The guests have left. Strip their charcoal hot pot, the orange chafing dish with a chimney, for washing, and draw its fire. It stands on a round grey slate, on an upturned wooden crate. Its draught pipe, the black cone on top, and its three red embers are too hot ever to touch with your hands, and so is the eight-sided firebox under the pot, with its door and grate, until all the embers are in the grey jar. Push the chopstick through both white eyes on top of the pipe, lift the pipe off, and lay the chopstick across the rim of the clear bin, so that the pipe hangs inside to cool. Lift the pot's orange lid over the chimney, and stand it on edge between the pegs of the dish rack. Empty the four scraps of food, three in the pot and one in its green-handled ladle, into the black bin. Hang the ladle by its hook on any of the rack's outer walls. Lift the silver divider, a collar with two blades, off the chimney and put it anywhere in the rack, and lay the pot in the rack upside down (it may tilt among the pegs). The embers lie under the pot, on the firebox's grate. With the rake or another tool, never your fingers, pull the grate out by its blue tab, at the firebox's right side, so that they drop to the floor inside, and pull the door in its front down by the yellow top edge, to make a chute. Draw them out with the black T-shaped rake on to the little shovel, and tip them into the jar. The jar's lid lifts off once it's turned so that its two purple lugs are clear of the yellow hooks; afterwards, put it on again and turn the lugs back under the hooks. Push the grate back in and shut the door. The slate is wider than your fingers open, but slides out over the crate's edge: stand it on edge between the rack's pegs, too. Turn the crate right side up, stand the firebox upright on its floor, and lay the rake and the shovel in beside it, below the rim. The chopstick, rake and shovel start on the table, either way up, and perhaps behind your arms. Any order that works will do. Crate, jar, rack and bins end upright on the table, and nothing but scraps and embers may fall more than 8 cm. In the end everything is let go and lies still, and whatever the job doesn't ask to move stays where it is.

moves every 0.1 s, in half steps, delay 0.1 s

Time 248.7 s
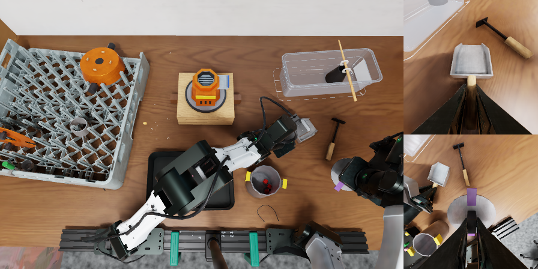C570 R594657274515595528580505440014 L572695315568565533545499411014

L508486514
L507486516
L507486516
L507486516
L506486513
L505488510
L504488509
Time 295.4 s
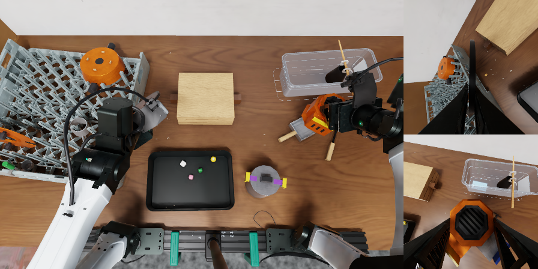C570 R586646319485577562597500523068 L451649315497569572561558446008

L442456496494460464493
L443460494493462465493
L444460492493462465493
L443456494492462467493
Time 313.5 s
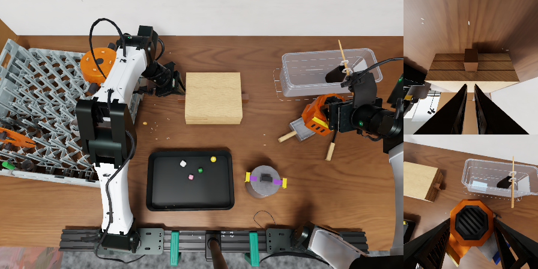C570 R586646319485577562597500523068 L482678348557582500502499600011

L498476499
L499482502
L498492499
hold
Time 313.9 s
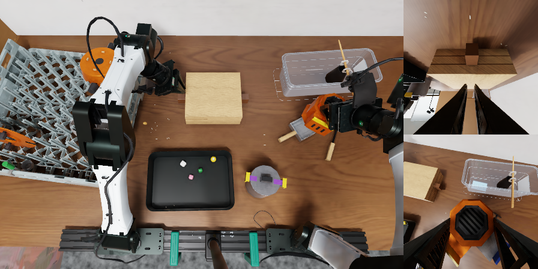C570 R586646319485577562597500523068 L482675347558581501501498600011

hold
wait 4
L494514499499500518533
L489524498498498534533
L485538502501498545515
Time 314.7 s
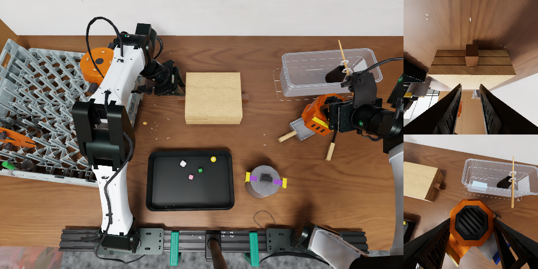C570 R586646319485577562597500523068 L481676347556583502500498600036

L483544506502498550500
L491550507502500539500
L491554507501500526500
L492556505500500516500
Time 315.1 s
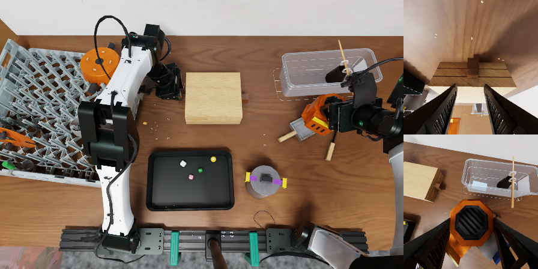C570 R586646319485577562597500523068 L479680347540591503499497600044

L496558500497500512500
L499550497497500510500
L501544498496500507500
L503544499496502507500
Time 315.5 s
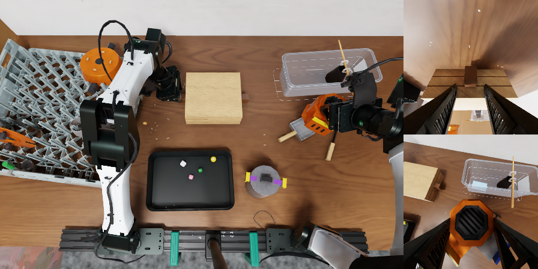C570 R586646319485577562597500523068 L478684348538592504498496600044

L503544499496502507500
L502550497496502507500
L502554497496502507500
L503550495493502508500
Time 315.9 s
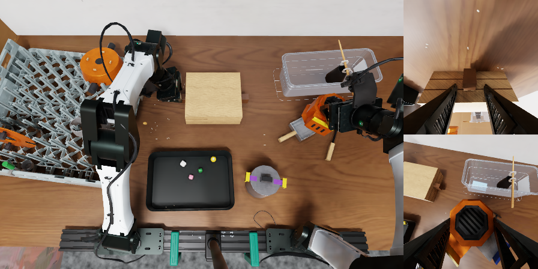C570 R586646319485577562597500523068 L478686348538592505498495600044

L502540497493502508500
L502538497493502508500
L502538497493502508500
L504538498494502506500
L504538498494502506500
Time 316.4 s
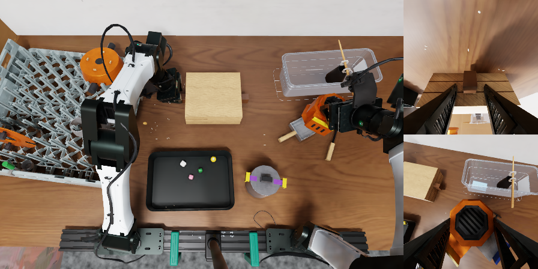C570 R586646319485577562597500523068 L478687348538592505498496600044

L505534496494502506500
L505524499
L503508502
L501498505
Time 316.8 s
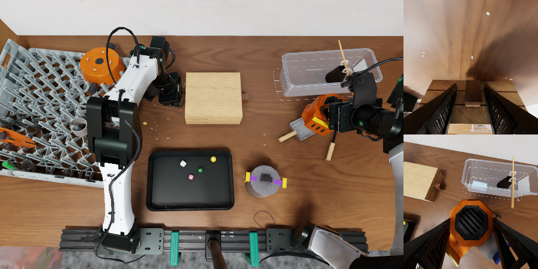C570 R586646319485577562597500523068 L478692347535594501499499600044

L500496507
L501496505
L501498503
hold
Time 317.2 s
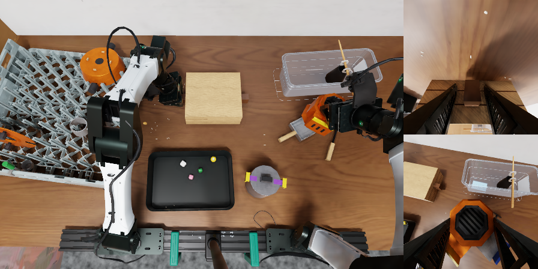C570 R586646319485577562597500523068 L478692347535594502499499600044

hold
L501498503500500500460
L499498502500500500460
L500500500500500500478
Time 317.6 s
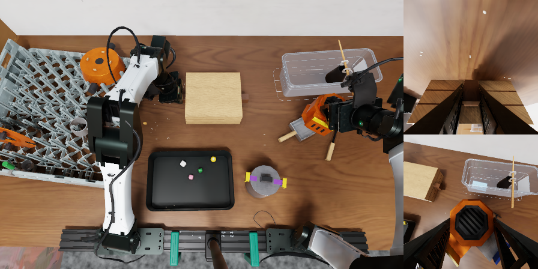C570 R586646319485577562597500523068 L479692348535594502499498600022

L500500500500500500478
L501500498500500500478
L500466500503500499490
L501432503
L502398504507500500490
L510376506510502495490
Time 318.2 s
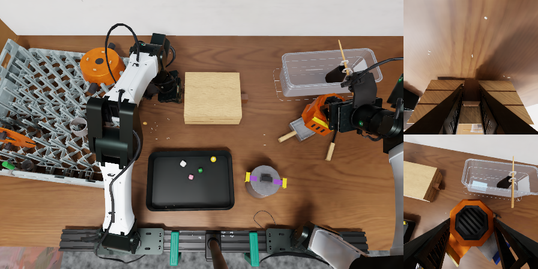C570 R586646319485577562597500523068 L477688347532595500499500600023

L521386503524512496490
L529396506540522496490
L535400500548528498490
L536396487547532500490
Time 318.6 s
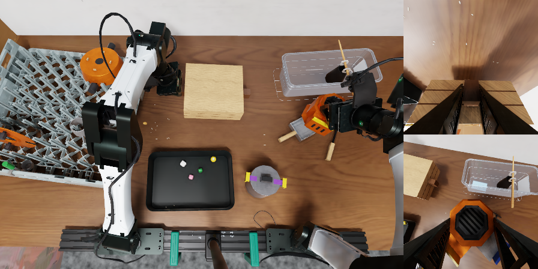C570 R586646319485577562597500523068 L479679349531595508503491600023

L534398486546532502490
L531402484547532503490
L528410484547532503490
L527414481546532504490
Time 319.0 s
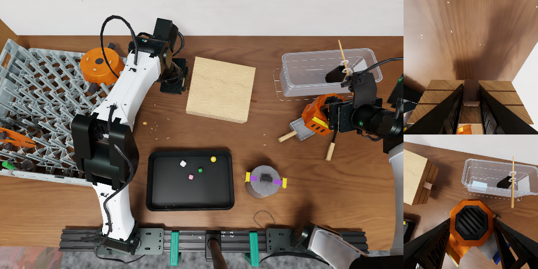C570 R586646319485577562597500523068 L484669348530592525518469593023

L526416483546532504490
L529418483546532504490
L527418481546532504490
L527420481548532505490
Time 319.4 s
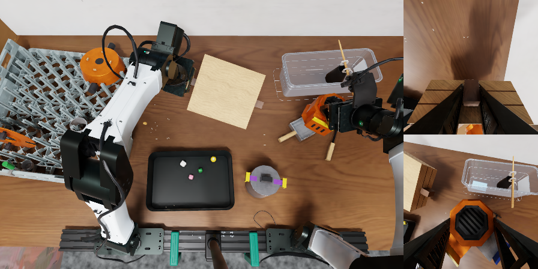C570 R586646319485577562597500523068 L489662348532586540532450581023

L526422480548532505490
L526424480547532507490
L526426480547532507490
L526426480548530505490
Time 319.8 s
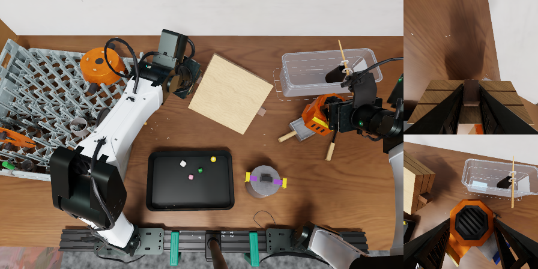C570 R586646319485577562597500523068 L493655348536576554545435561023

L527428479548532505490
L527430479547532507490
L529432475548534505490
L532432475548534505490
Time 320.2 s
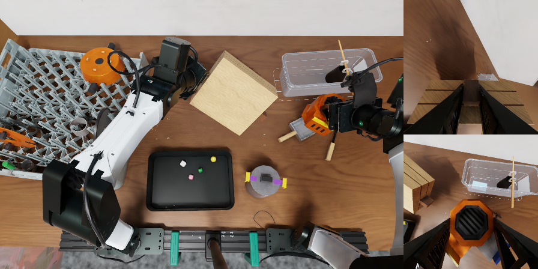C570 R586646319485577562597500523068 L498650348542564564555426538023

L531434472548534505490
L533434473548534505490
L534436471548536505490
L531436472548536505490
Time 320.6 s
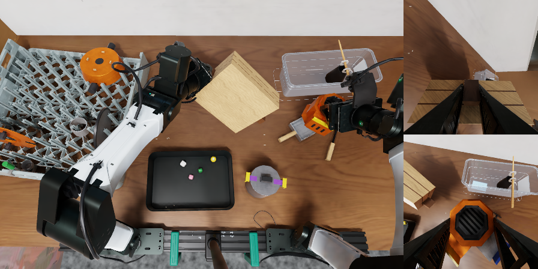C570 R586646319485577562597500523068 L502645347549551571562423512023

L532438470550536507490
L533440468550536507490
L535448469549536508490
L535456469547536507490
